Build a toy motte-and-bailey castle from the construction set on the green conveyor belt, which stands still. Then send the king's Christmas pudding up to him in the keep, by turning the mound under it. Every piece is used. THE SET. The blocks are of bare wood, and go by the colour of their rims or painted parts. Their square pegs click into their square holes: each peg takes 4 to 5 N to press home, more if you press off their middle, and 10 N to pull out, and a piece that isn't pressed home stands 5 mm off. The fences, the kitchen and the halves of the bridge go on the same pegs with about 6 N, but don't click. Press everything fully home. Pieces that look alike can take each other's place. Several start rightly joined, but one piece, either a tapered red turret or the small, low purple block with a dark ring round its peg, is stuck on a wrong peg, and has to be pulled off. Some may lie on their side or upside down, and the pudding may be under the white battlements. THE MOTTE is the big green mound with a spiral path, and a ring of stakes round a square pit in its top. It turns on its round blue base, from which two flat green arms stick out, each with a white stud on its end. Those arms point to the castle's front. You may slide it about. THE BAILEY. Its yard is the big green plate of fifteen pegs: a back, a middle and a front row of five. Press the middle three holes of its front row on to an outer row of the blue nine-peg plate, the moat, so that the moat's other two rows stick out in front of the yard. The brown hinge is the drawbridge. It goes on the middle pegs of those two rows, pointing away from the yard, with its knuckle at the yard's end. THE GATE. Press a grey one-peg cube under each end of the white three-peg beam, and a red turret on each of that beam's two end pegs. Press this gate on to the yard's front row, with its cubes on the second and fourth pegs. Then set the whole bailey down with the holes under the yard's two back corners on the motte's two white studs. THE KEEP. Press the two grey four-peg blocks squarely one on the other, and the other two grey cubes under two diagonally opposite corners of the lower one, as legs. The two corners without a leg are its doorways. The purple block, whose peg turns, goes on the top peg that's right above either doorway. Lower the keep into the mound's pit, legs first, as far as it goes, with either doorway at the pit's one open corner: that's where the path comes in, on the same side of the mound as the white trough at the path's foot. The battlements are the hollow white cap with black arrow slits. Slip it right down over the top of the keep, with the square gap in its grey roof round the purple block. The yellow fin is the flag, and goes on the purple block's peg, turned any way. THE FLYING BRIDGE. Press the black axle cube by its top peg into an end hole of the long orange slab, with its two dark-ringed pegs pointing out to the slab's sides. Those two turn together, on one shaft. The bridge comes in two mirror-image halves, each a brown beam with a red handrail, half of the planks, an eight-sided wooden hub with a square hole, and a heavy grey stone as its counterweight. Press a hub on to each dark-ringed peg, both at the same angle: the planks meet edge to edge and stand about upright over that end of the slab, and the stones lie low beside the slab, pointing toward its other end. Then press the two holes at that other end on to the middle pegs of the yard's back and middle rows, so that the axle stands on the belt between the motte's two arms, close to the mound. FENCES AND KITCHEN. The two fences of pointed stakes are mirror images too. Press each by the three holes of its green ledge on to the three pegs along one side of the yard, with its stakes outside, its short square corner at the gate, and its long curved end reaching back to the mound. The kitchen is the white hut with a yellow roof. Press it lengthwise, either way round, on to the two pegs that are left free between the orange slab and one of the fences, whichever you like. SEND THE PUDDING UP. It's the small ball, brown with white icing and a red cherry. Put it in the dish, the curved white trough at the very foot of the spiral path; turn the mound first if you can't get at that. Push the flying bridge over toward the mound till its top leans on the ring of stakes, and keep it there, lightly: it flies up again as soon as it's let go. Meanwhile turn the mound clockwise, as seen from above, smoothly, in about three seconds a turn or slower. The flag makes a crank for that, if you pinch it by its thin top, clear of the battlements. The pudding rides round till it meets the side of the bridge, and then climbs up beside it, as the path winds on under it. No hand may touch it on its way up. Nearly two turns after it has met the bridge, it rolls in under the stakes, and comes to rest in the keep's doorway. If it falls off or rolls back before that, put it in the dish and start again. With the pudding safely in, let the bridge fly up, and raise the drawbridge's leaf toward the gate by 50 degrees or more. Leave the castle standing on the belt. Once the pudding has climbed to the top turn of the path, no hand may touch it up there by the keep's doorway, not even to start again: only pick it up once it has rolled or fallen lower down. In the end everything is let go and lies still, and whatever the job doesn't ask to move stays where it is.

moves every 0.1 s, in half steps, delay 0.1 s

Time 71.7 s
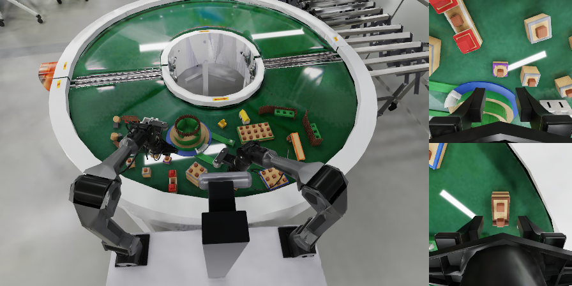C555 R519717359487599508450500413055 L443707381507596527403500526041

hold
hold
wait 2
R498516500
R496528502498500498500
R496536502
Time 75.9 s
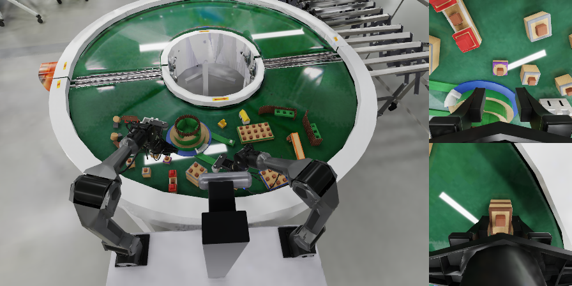C555 R518726359488599507451501413031 L443707381507596527403500526041

R531402510502512502490
R559418519500522500490
R581442525500528498490
R561464518500520498490
R563472516500520498490
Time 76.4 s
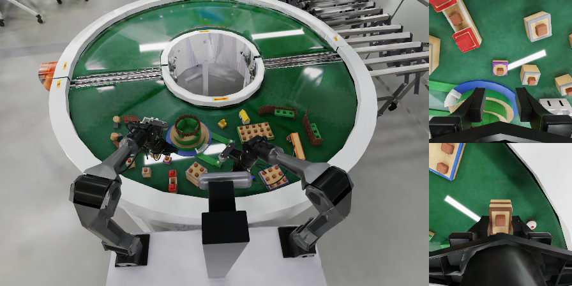C555 R526712362488599509441500419031 L443707381507596527403500526041

R575478512498524496490
R591480513498530496490
R570484506498522496490
R572488502498522498490
R580492499498526498490
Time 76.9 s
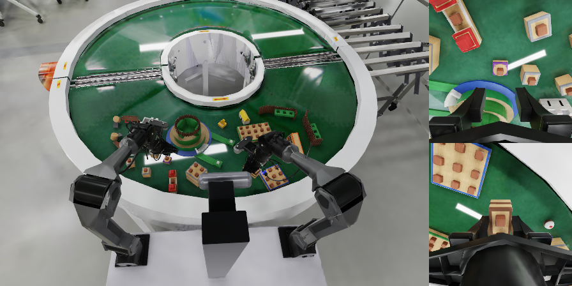C555 R538709365489599510430500429031 L443707381507596527403500526041

R590492499498530498490
R593500493498532498490
R591506489498532498490
R583508487498530498490
R559506491498520498490
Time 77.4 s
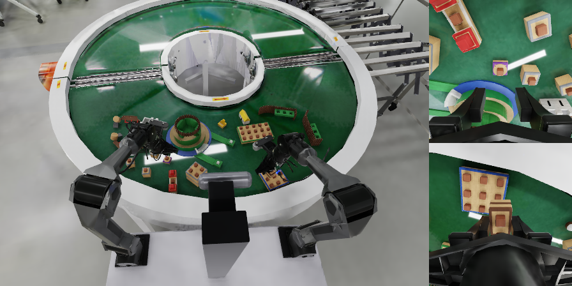C555 R557709363492599511415499447031 L443707381507596527403500526041

R540516496500514498490
R528526498500510498490
R524532497500508498490
R520528499500506498490
R518526501
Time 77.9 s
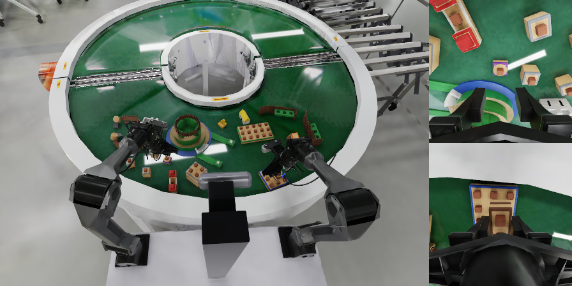C555 R562713362493599512411499453031 L443707381507596527403500526041

R516524501500504498490
R516524501
R516524499498504498490
R516524499
R514520499
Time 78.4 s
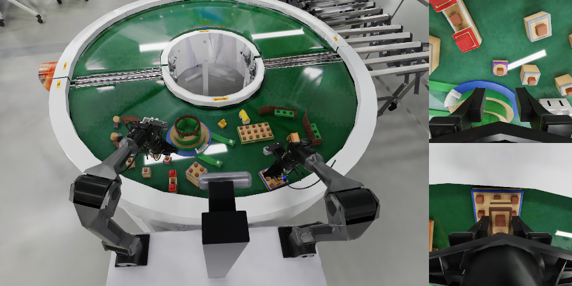C555 R564717362493599513410500456031 L443707381507596527403500526041

R510514501
R508510500
R506508500
R506508500
R506508500
R506508500
R506508500
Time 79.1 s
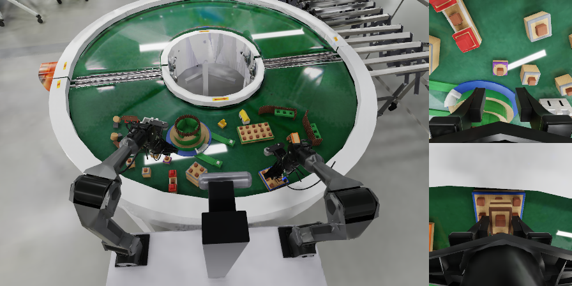C555 R565717362494599513410500456031 L443707381507596527403500526041

R506506500
R504504500
R504502498
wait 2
R502506498500502500490
R502510498502502502490
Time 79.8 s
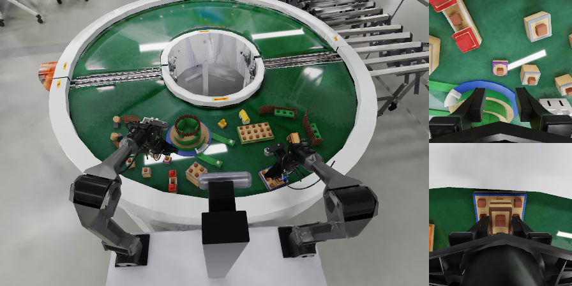C555 R565718362494599512410500457031 L443707381507596527403500526041

R502510498
R500506500
hold
hold
hold
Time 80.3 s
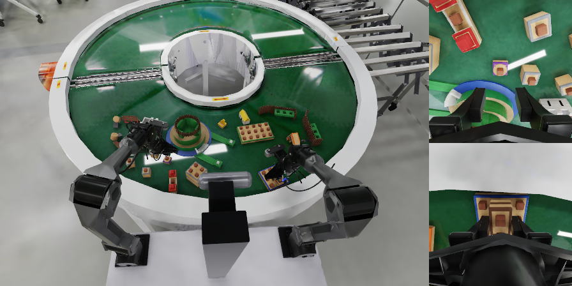C555 R566720362494599513410500457031 L443707381507596527403500526041

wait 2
R498500498498500500490
R498502498
hold
R498502498
R498504498
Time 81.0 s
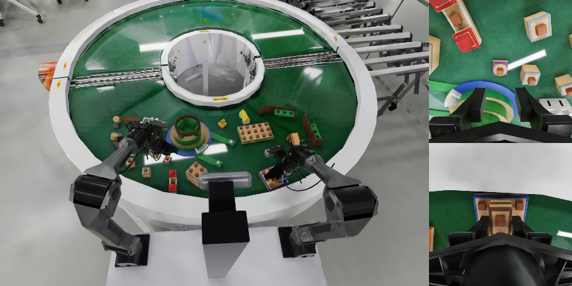C555 R566720362494599513410500457031 L443707381507596527403500526041

R498506498
R498506496
R498506496
R498506496
R496504496
R494502494
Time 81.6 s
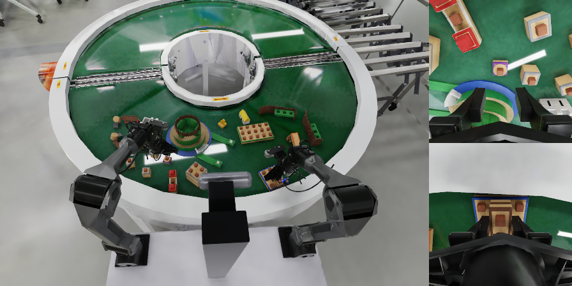C555 R566721362494599513410500457031 L443707381507596527403500526041

R492502494
R492502496
R496500500
R500500504
R502500504
